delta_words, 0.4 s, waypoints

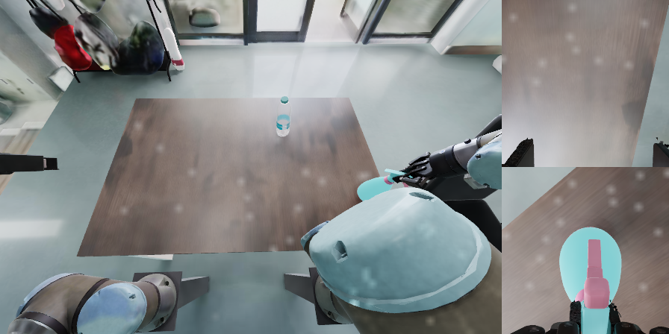R 495 547 266, -21 97 16, -60 0 -80, 20. L -423 328 180, 0 88 48, -100 1 -3, 87. Camera 754, 2 88 48, 100 -2 0

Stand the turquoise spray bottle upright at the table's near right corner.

R right 14 down 11 near 2 ccw 1 close 20 L up 1
